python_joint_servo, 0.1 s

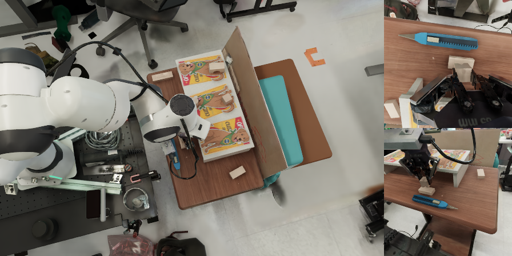R joints -19 19 16 -136 -14 154 -4, 508 -12 48, 1 0 -100, -19 98 0, 30. Camera 459 -324 1159, 7 30 -95, 98 -21 1
arm.servo_j([-0.333, 0.323, 0.279, -2.371, -0.240, 2.696, -0.066])
arm.gripper.move(0.030)

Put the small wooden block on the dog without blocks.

arm.servo_j([-0.375, 0.165, 0.339, -2.310, -0.105, 2.476, -0.182])
arm.gripper.move(0.000)
